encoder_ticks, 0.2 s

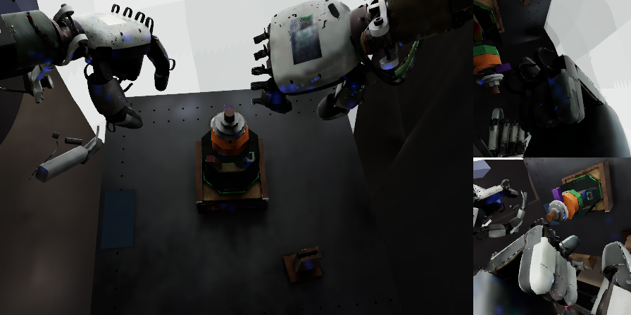R joints 20 -76 86 -138 67 48, 471 -81 261, -37 10 -92, -25 -97 0, 32, tips 40 99 67, 43 42 72, 23 74 2, 36 73 -13, 47 71 -29. L joints -7 -72 106 132 -46 -74, 554 131 210, -37 -56 -74, 87 -49 -7, 57, tips 33 -114 79, 31 -30 82, 25 -73 17, 41 -70 5, 56 -67 -8. Camera 160 47 690, 50 -6 -86, -13 -99 0
2278,1188,3025,480,2805,2591,32,40,99,67,43,42,72,23,74,2,36,73,-13,47,71,-29,1973,1231,3257,3548,1522,1209,57,33,-114,79,31,-30,82,25,-73,17,41,-70,5,56,-67,-8

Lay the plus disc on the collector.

2284,1194,3021,481,2806,2595,38,40,99,67,43,43,72,23,74,2,36,73,-13,47,71,-29,1973,1231,3257,3548,1522,1209,63,33,-113,79,31,-30,82,25,-73,17,41,-70,5,56,-67,-8
